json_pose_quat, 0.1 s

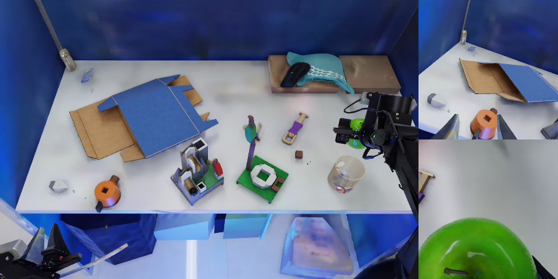R 480 -421 150, 63 -15 -76, -24 -97 -1, 78. L 235 309 214, 99 8 -7, 10 -93 34, 28. Camera -6 3 854, 57 -3 -82, -6 -100 0
{"right": {"position": [0.480, -0.421, 0.150], "rotation": [0.039, 0.931, -0.114, 0.344], "gripper": 0.078}, "left": {"position": [0.235, 0.309, 0.214], "rotation": [0.091, 0.715, 0.157, 0.675], "gripper": 0.028}}

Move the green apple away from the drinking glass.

{"right": {"position": [0.504, -0.430, 0.145], "rotation": [0.039, 0.932, -0.114, 0.341], "gripper": 0.038}, "left": {"position": [0.237, 0.309, 0.211], "rotation": [0.117, 0.710, 0.189, 0.668]}}
